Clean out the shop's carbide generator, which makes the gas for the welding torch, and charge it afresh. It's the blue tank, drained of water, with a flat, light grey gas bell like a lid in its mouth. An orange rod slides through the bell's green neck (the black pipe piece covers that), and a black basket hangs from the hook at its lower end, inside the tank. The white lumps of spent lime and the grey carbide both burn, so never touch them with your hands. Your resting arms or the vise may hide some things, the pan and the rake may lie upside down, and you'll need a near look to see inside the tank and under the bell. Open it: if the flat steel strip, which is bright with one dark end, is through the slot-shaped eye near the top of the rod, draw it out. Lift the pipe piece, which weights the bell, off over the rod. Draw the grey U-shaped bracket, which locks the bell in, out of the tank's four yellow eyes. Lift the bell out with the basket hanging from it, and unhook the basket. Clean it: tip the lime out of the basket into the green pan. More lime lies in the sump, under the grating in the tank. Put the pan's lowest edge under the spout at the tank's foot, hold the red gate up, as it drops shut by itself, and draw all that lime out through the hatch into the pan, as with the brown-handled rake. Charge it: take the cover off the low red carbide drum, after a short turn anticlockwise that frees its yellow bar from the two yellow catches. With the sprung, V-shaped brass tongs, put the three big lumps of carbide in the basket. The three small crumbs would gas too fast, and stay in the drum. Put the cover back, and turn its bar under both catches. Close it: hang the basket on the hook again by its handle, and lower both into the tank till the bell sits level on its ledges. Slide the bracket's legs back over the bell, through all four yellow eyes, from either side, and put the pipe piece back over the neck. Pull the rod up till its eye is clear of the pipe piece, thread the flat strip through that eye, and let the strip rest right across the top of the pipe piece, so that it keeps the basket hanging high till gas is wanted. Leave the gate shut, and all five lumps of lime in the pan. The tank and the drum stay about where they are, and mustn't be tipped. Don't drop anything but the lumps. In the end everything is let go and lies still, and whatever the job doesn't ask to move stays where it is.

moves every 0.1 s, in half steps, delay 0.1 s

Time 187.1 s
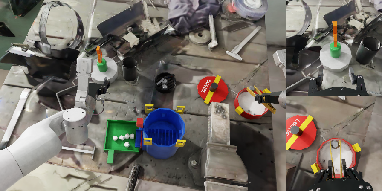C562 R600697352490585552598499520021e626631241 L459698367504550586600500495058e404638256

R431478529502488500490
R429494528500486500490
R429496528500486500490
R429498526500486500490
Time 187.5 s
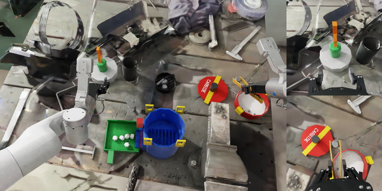C562 R587691357485584551596499529021e620628247 L459698367504550586600500495058e404638256

R429502524500486500490
R430504520500486500490
R427506516500486500490
R427506516500486500490
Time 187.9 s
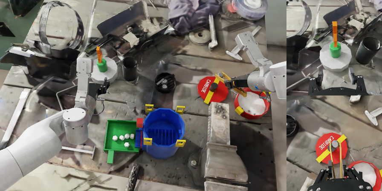C562 R572691362480584550592499538021e612628254 L459698367504550586600500495058e404638256

R427508510502486500490
R426512506502486500490
R426514504500484502490
R425514500502484502490
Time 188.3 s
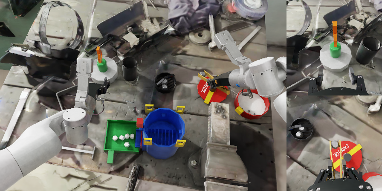C562 R558692364475584548588499547021e605628258 L459698367504550586600500495058e404638256

R429516495502486500490
R432518493500488500490
R453512496500492500490
R466510499502492502490
